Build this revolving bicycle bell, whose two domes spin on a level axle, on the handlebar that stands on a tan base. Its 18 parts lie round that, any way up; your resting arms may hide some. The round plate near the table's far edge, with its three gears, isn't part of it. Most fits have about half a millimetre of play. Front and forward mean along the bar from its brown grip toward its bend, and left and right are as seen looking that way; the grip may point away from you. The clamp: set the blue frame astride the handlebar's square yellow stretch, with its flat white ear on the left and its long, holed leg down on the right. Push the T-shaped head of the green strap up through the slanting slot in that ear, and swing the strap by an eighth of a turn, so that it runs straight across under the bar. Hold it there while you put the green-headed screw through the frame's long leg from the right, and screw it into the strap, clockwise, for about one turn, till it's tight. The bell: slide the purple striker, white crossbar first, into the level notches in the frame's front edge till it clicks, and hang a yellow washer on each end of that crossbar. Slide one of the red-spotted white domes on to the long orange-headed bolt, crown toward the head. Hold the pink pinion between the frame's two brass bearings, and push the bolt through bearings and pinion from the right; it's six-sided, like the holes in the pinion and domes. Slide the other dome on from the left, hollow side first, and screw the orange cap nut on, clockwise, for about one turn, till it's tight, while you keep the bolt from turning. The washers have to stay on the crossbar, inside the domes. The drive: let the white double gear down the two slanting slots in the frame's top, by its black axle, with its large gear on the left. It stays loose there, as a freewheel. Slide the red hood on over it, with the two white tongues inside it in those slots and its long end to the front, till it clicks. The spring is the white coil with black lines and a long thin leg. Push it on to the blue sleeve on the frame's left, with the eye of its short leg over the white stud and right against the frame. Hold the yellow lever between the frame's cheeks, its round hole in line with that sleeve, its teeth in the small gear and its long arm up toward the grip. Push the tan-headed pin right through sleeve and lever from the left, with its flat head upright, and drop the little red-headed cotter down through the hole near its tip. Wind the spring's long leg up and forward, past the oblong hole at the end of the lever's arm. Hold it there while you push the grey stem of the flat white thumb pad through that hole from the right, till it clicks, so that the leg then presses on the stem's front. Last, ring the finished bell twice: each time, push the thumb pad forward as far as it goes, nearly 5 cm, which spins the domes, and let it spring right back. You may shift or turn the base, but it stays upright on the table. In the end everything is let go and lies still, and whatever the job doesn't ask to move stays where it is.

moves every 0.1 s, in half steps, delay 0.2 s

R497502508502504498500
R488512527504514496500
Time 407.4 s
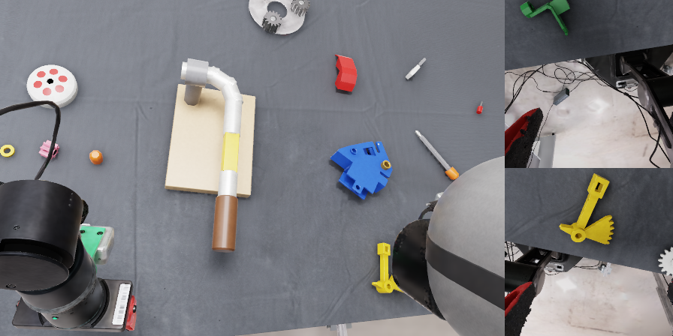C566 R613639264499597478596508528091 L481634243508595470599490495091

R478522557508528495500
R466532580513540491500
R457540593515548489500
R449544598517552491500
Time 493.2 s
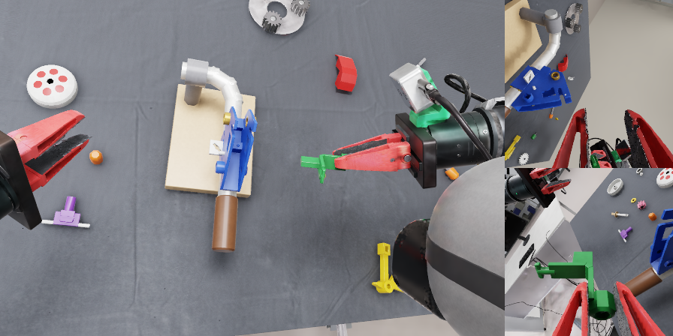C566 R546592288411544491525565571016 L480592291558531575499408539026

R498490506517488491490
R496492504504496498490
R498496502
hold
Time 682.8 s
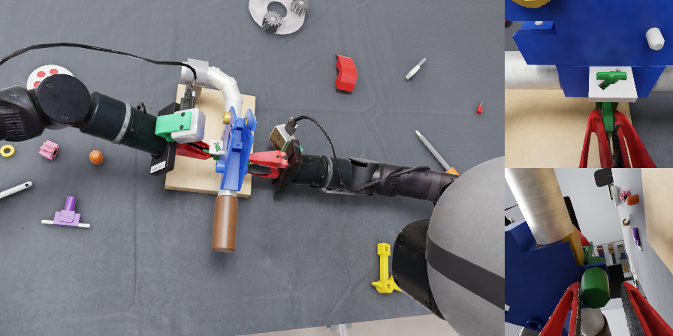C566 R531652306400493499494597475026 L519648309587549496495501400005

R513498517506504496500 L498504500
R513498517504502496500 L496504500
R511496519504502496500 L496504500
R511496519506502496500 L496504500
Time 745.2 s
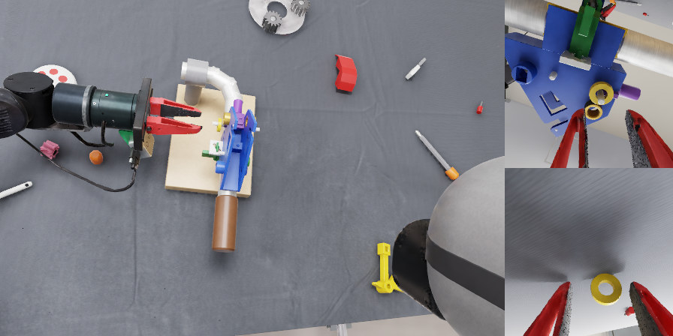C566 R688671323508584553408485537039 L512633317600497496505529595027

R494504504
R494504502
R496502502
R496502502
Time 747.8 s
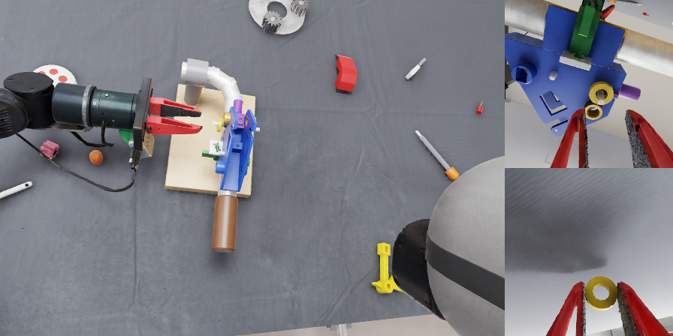C566 R687668323506584553408484536021 L512633317600497496505529595027

R510472505
R510482505
R508488505
R506490504
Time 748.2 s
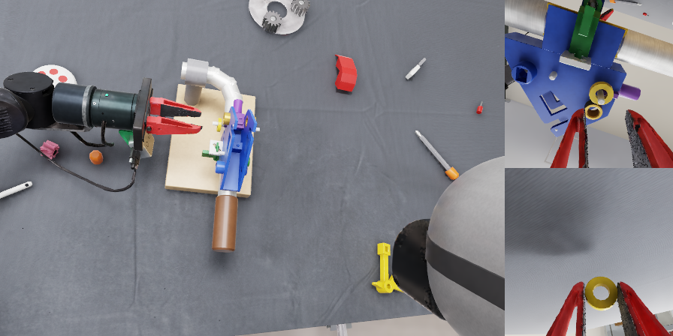C566 R687664324507584554408484536021 L512633317600497496505529595027

R506490502
R506490502
R506492502
R502496502
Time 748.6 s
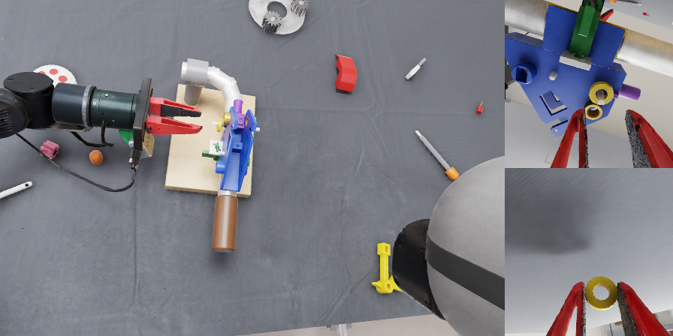C566 R687663324507584554408484536021 L512633317600497496505529595027

hold
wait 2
R490502505500496500490
R454508519498488500490
R403514537498476500490
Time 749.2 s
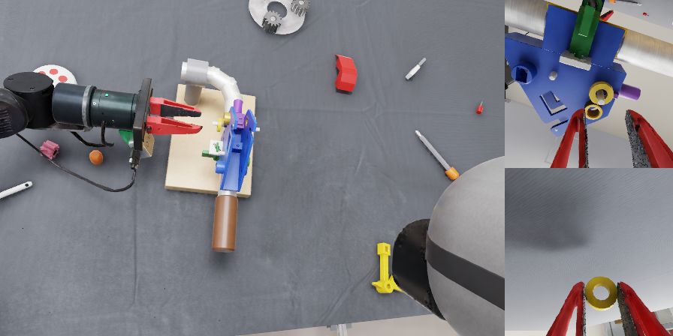C566 R687663324507584554408485535021 L512633317600497496505529595027

R341518558498460502490
R288516569498446504490
R250504568500436504490
R219488559502426500490
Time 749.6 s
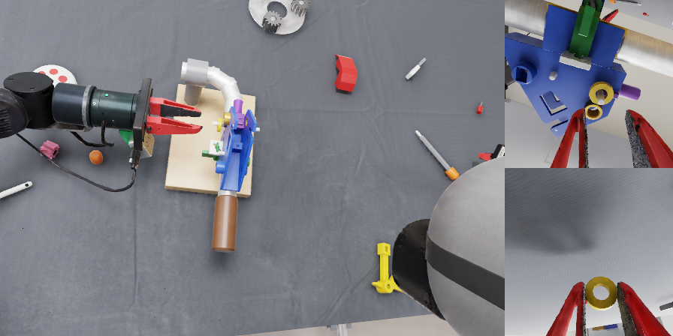C566 R666665332498585552402489514021 L512633317600497496505529595027

R200470544506418498490
R296474525506446502490
R295462509506444500490
R272448491511426489490
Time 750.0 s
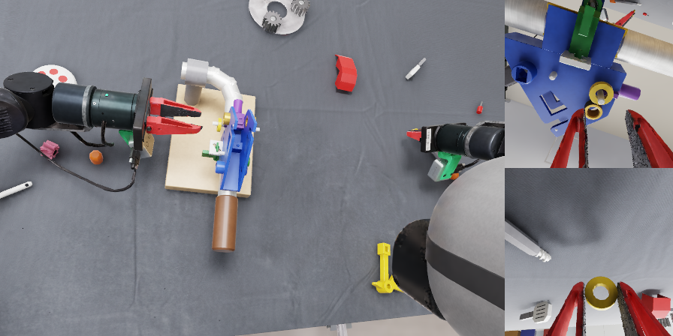C566 R618662340475584548406491467021 L512633317600497496505529595027

R217424471517408489490
R301444473510440499490
R324442461512442497490
R328436443519428485490
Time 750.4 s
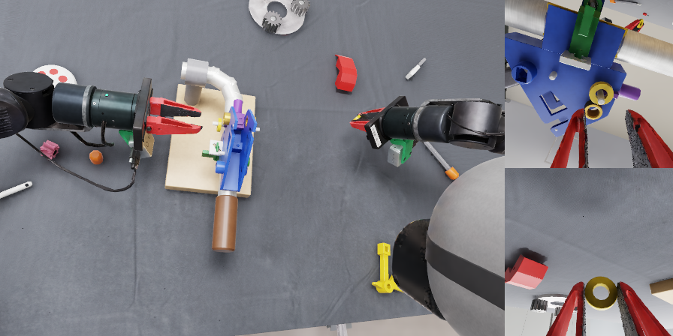C566 R579652336461584539431502427021 L512633317600497496505529595027

R301422421523420488490
R320426414521426490490
R361440422519438489490
R398454436515454493490
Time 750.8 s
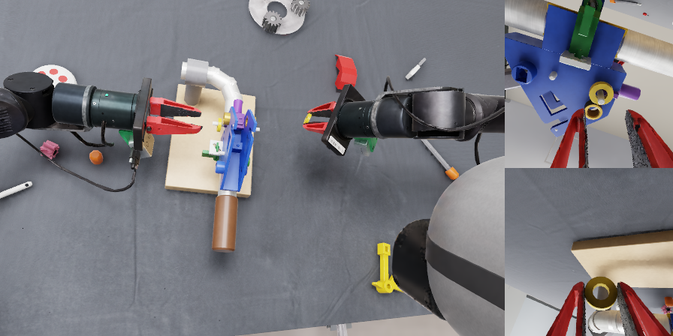C566 R551641324456585530473520406021 L512633317600497496505529595027

R437472457510472497490
R470488478504488500490
R487496491
R494498498
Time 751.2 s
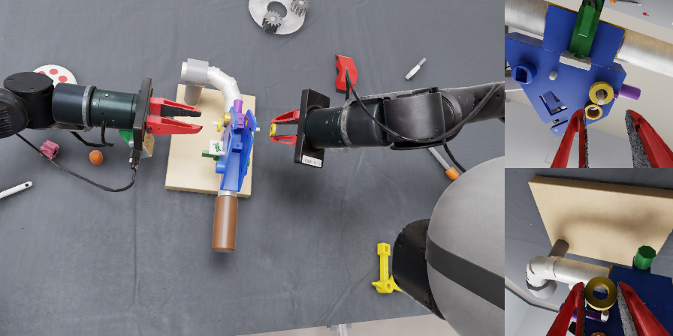C566 R539635316453584527494527404021 L512633317600497496505529595027

R494498498
R494500498
R494500498
R496500498
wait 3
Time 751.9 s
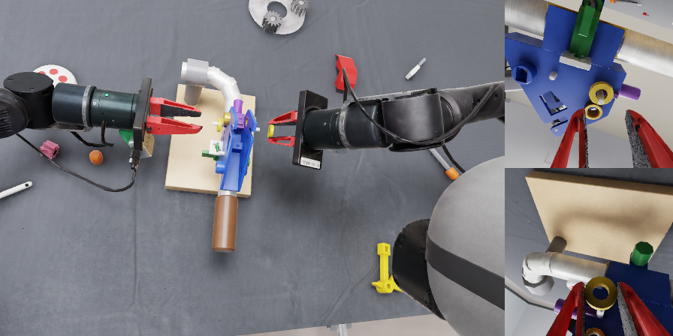C566 R538635315453584526494527404021 L512633317600497496505529595027

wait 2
R496498502
R494498502
R492498501500500498490
R494498502
R496498504
R498498504502500498490
R498498504
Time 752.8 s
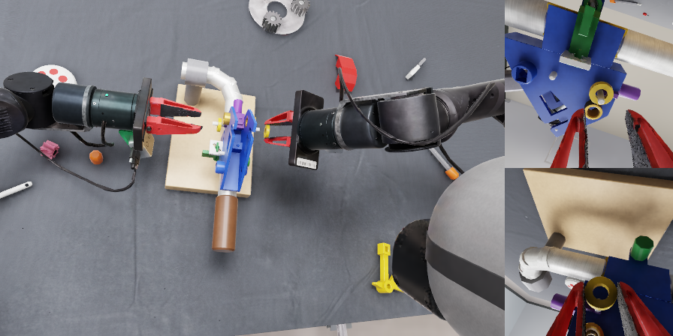C566 R536635315452584526495528404021 L512633317600497496505529595027

R496498502
R496498502
R496498504
R498498504502500496490
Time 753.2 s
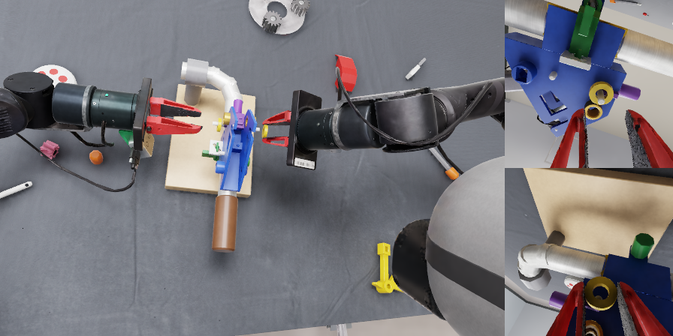C566 R535634315453584527496528404021 L512633317600497496505529595027

R498498504
R496498504
hold
hold
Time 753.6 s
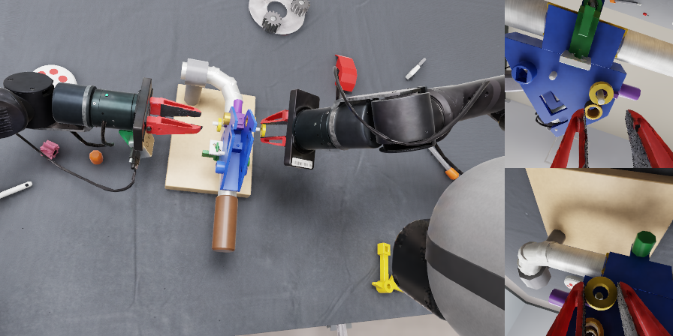C566 R535634315454584527496529404021 L512633317600497496505529595027

hold
hold
hold
hold
hold
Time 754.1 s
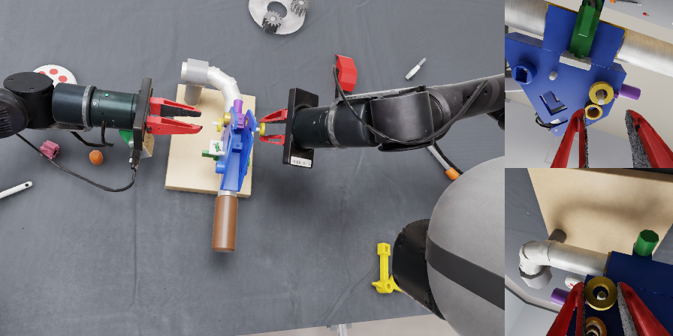C566 R535634315454584528496529404021 L512633317600497496505529595027

hold
R496500498
R494502496
R492502495
R494504496
R494502498
R494502500
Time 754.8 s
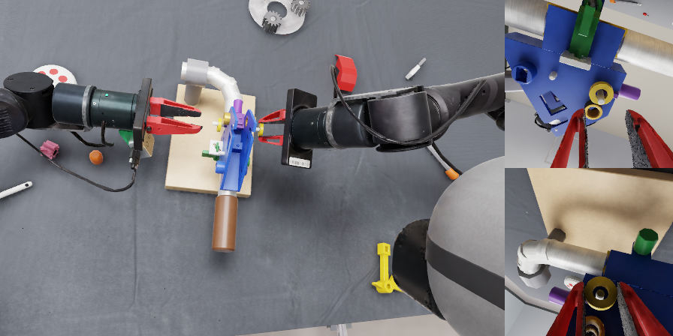C566 R534634315454585528497529404021 L512633317600497496505529595027

R494500502
R494500502
R494500502
R494502500
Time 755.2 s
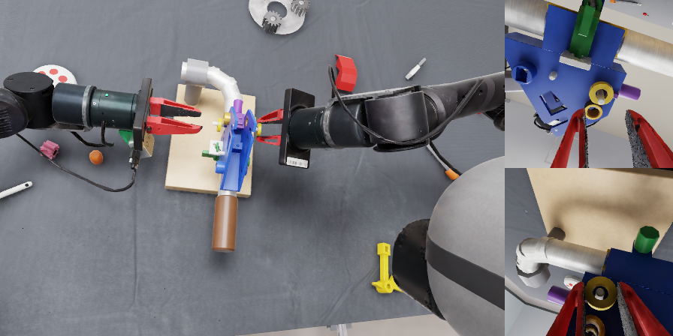C566 R533634315454585528497529404021 L512633317600497496505529595027

R494502500
R494500498
R494500500
R494500500
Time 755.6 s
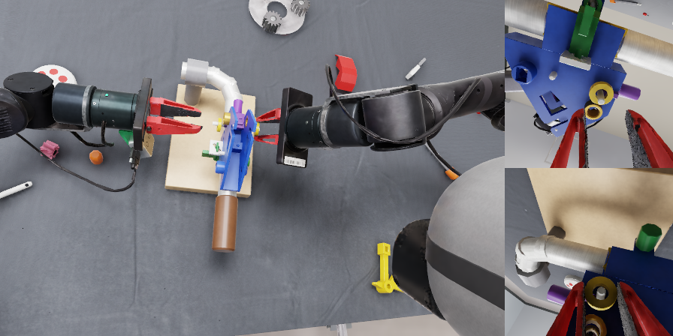C566 R532634315454585528497529404021 L512633317600497496505529595027

R494500500
R494500500
hold
hold
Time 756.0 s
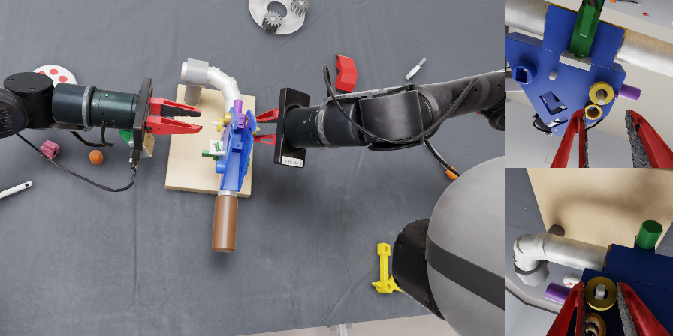C566 R531634315454585528497529404021 L512633317600497496505529595027

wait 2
R500502500
R498504498
R498506498
R498506498500502500490
R498504498
hold
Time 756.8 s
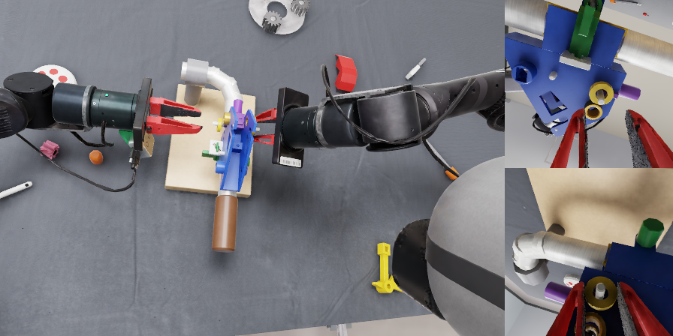C566 R531635315455585528496529404021 L512633317600497496505529595027

hold
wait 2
R498500500500500500514
R498498498500498502506
hold
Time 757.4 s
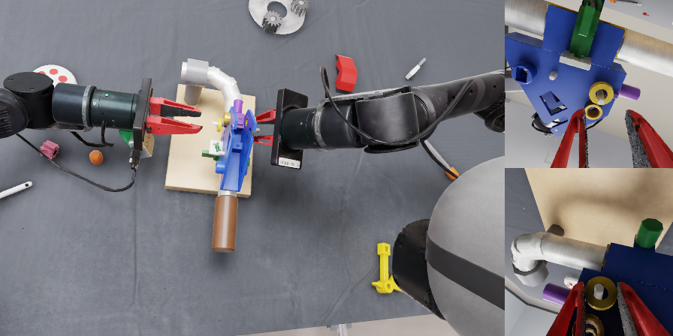C566 R530635315455585528496529404022 L512633317600497496505529595027

R500498500
R506490498500500500500
R512480495
R515474493
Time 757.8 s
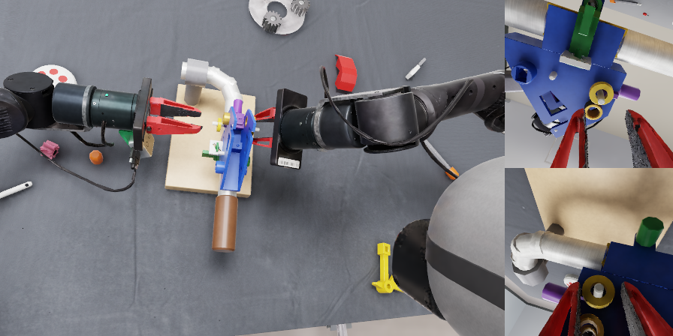C566 R530635315454584528496529404027 L512633317600497496505529595027

R516474495
R516474495
R516474495
R512484499
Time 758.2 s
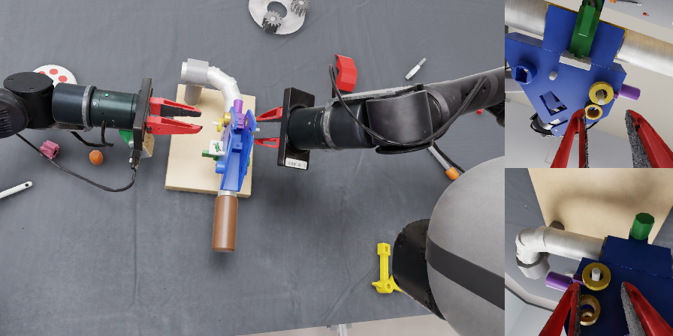C566 R532630313454584527496529404027 L512633317600497496505529595027

R510492503
R508498501
R506498500
R506500500
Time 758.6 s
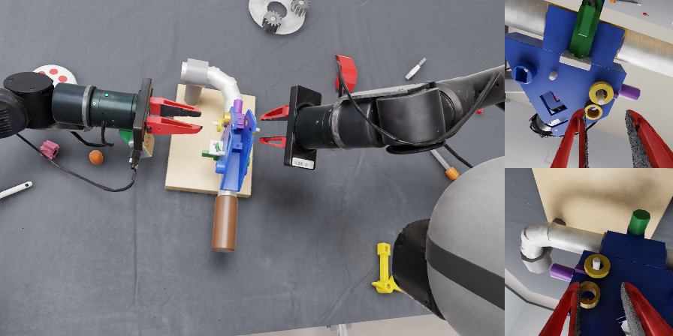C566 R533628313454584528496529404027 L512633317600497496505529595027

R506500500
R504500502
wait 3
R502500500500502500500
R506502502498506502500
R510506505494510504500
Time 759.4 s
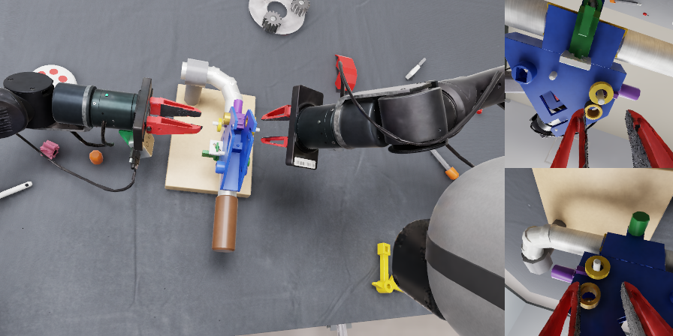C566 R534628313454584528496529404027 L512633317600497496505529595027

R514512507490516505500
R517516511485522509500
R523520512481526511500
R533524516477530512500
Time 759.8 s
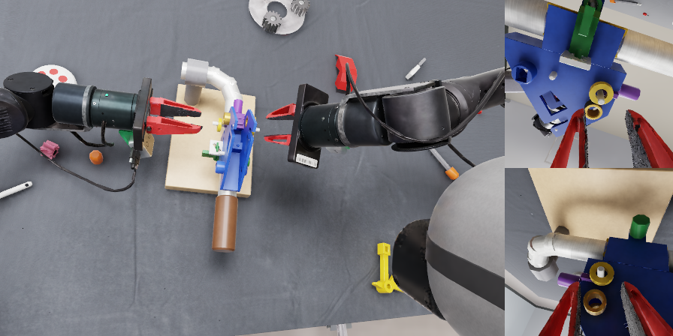C566 R536629314454584527485523404027 L512633317600497496505529595027

R539528519475536512500
R545532521473542514500
R547534520471544516500
R555536520469546516500
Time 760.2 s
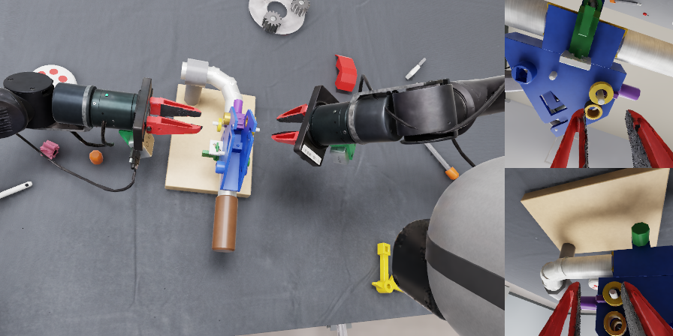C566 R542633317451584524461504408027 L512633317600497496505529595027

R562538523465550515500
R566540523463554517500
R573542521465558517500
R579544518463560517500
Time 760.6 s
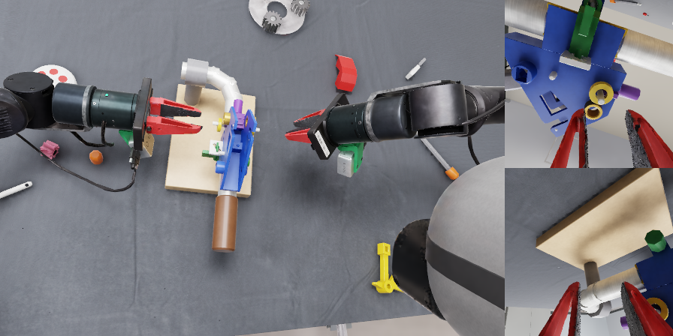C566 R551639321448583521433477429027 L512633317600497496505529595027

R583544516460562519500
R587544518460564519500
R593546515461564517500
R597544511460566519500
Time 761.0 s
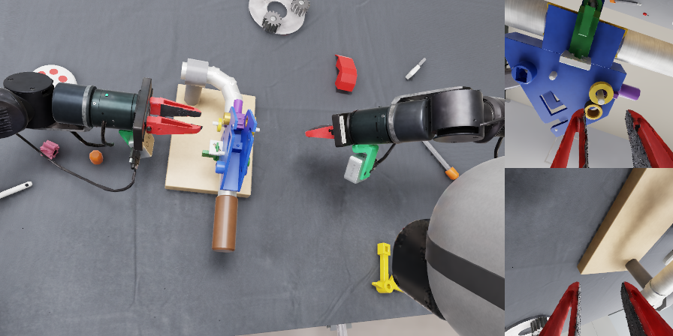C566 R565646324445581521417451473027 L512633317600497496505529595027

R600542507460568519500
R606542504460568519500
R606540500460568519500
R610538498460568519500
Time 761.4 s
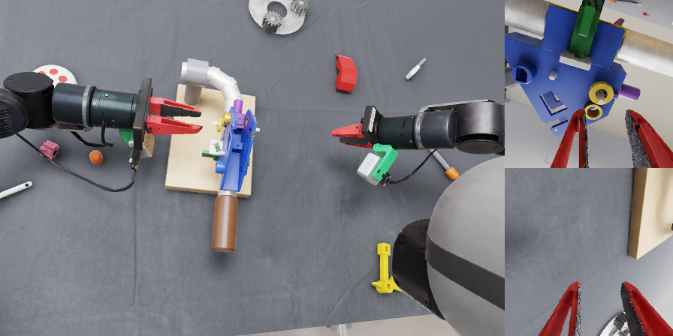C566 R581652326443579525426438527027 L512633317600497496505529595027

R613534496464566519500
R615530492464566519500
R615528488467566518500
R615524486469566518500
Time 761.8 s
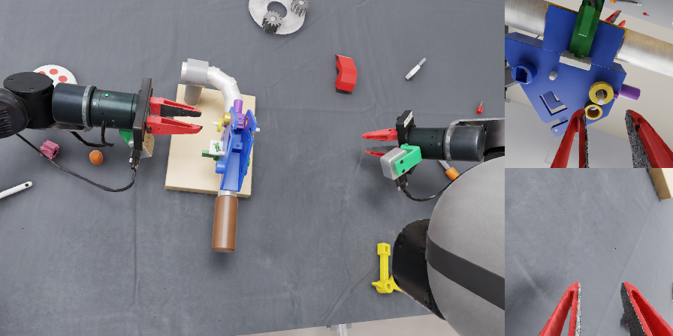C566 R600657325443577530460443572027 L512633317600497496505529595027

R611520484471562518500
R611516484473560518500
R610512482475560518500
R608510478477556516500
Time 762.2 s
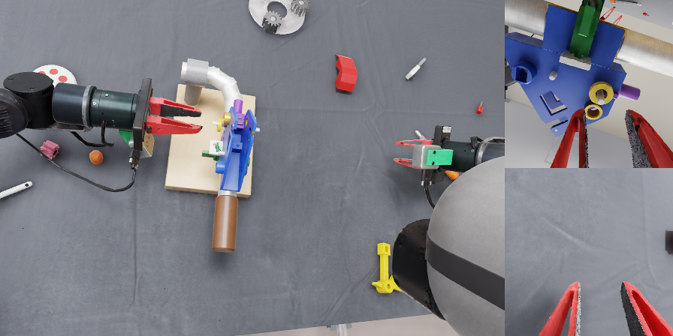C566 R620660323447576538505458591027 L512633317600497496505529595027

R604506476479552516500
R598502477481552517500
R592500477483548515500
R586498476485542513500
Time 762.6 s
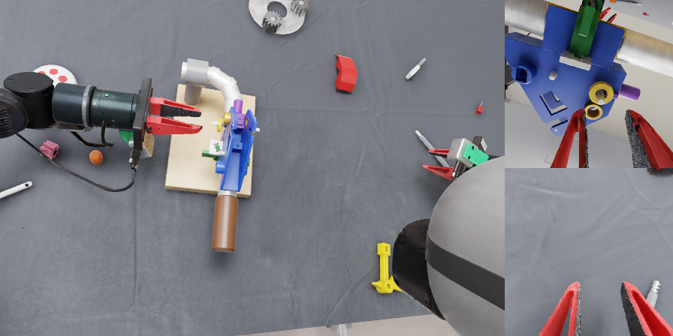C566 R637660320451575545545477586027 L512633317600497496505529595027

R580496478485540511500
R574494479487536511500
R564492481491530509500
R557492482493528510500
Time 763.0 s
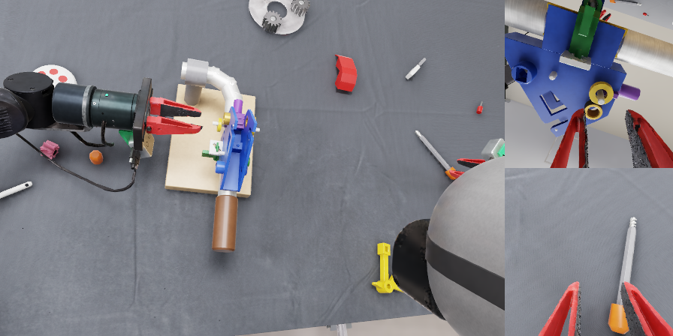C566 R651659316457575551569491572027 L512633317600497496505529595027

R547494485495522508500
R541496487496518504500
R529498490496514504500
R517498493498506502500
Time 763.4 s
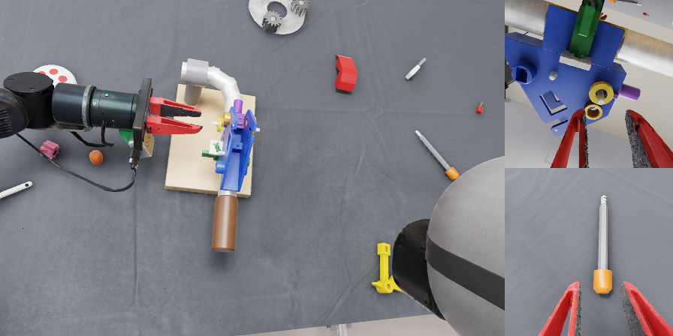C566 R660657314461574555581499559027 L512633317600497496505529595027

R508502497
R504502498
R504502498
hold
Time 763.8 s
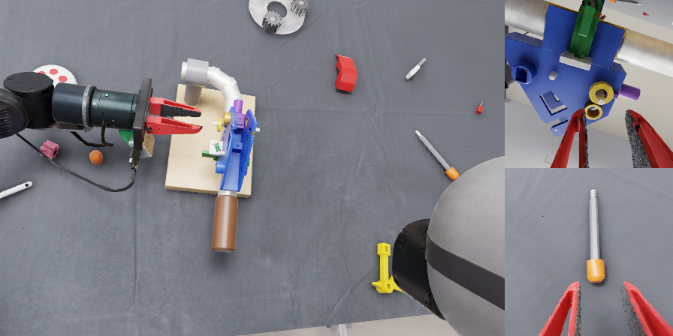C566 R662657313462574555582500557027 L512633317600497496505529595027

hold
hold
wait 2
R496512504500500498511
R491522507500498498511
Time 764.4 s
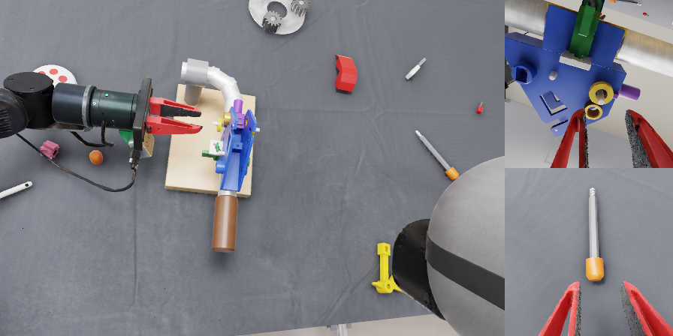C566 R662657313462574555582500557027 L512633317600497496505529595027

R490520505500496500506
R482524505
R483526507
R486522505
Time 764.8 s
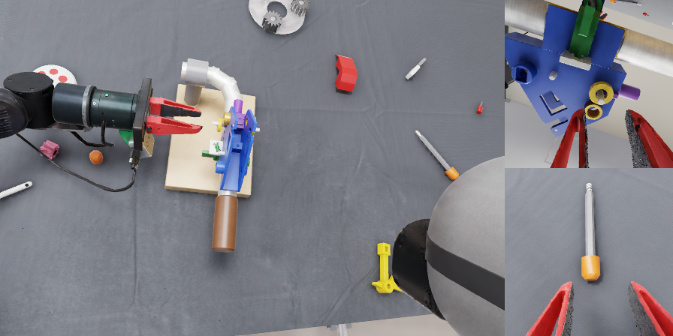C566 R663660314463575555583499556037 L512633317600497496505529595027

R484520505500496500500
R485522507
R483522507
R483520507
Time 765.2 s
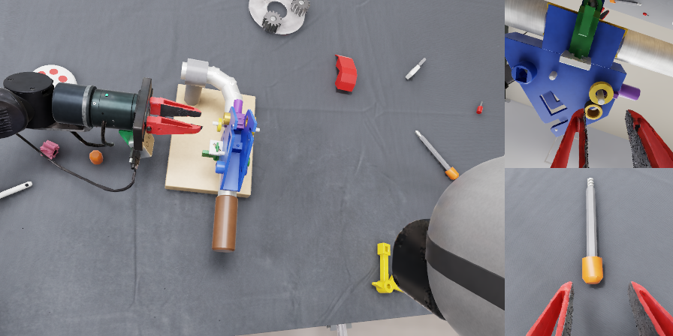C566 R662663315463575555582499557037 L512633317600497496505529595027

R485518507498498500500
R487518507
R487516507
R488516505
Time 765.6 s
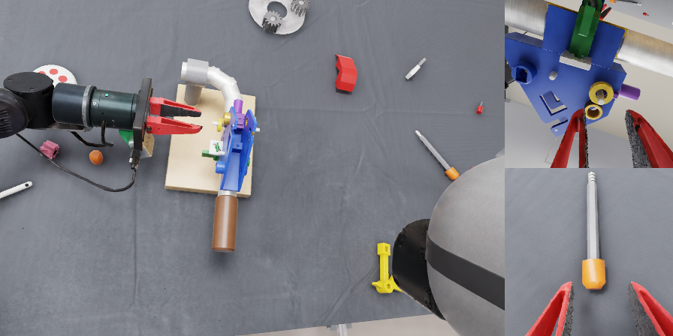C566 R661666316463575554582499557037 L512633317600497496505529595027

R488514505
R488512505
R488512505
R488512505
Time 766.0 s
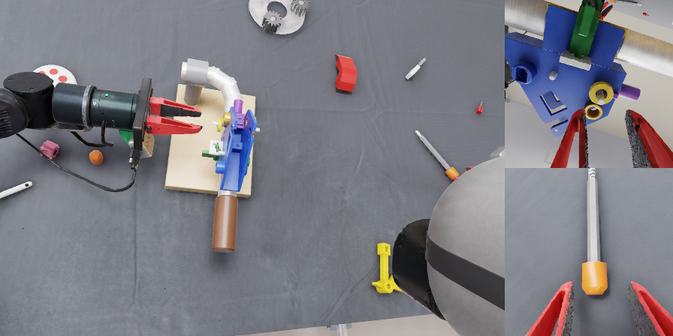C566 R660668317463575554582499557037 L512633317600497496505529595027

R488510505
R490508503
R490508505
R490508505
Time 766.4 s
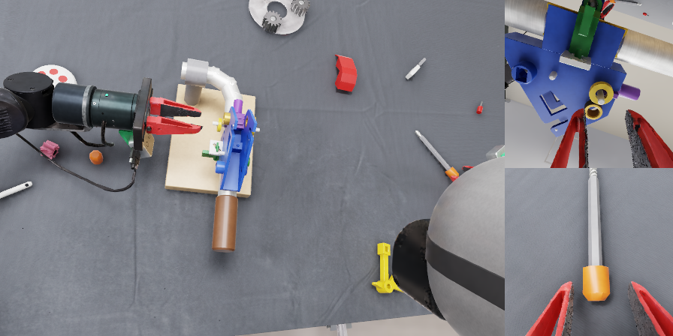C566 R659670317463575554582499557037 L512633317600497496505529595027

R490506505
R490506503
R492508503
R492508503
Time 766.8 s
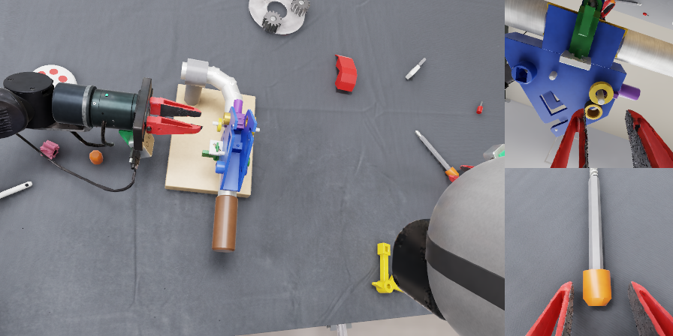C566 R659671318463575554582499557037 L512633317600497496505529595027

R490508503
R490508503
R490508505
R492508505
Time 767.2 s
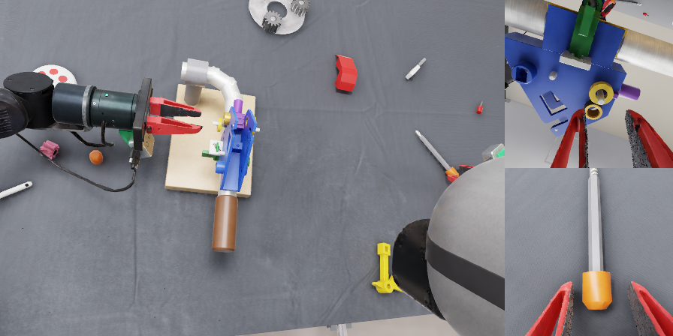C566 R658671318463575554582499557037 L512633317600497496505529595027

R490506503
R492504503
R492504501
R492504501
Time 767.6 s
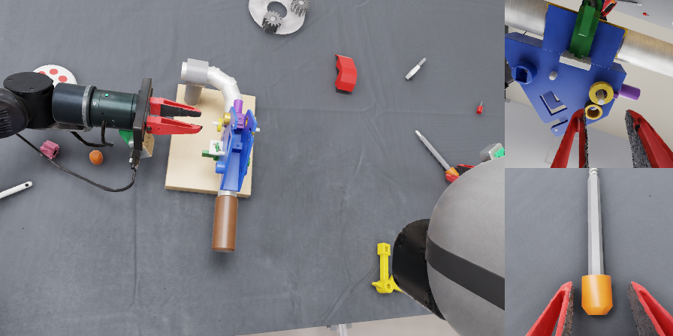C566 R658672319463575554582499557037 L512633317600497496505529595027

R492504501
R494502502
hold
hold
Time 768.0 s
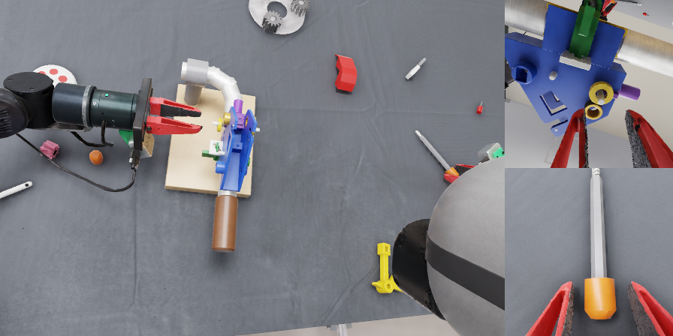C566 R657672319462575554582499558037 L512633317600497496505529595027

hold
R500500500500500498463
R500500500500500498463
R498498500500498500478
R500500500500500500481
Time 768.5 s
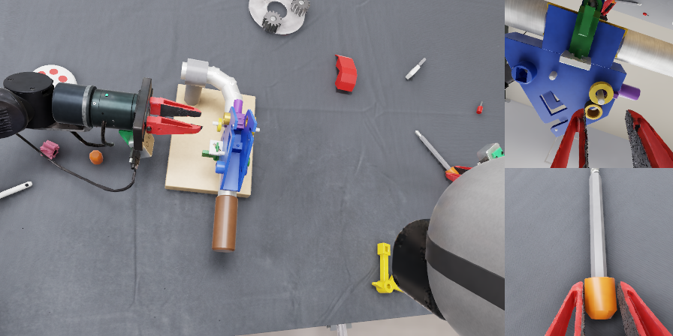C566 R658673319463576554582499557020 L512633317600497496505529595027

R500500500500502500481
R498500500500498500481
hold
hold
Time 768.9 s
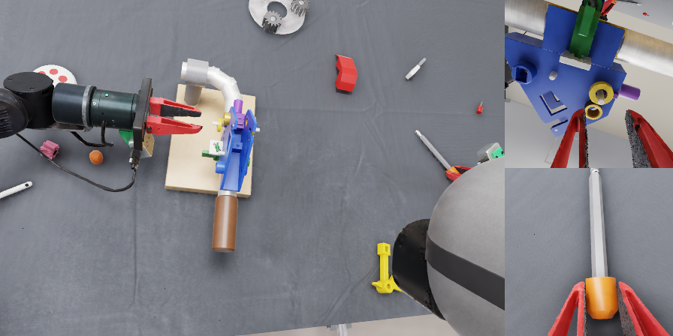C566 R658673319463576554581498558020 L512633317600497496505529595027

hold
hold
L500488500
L500476498
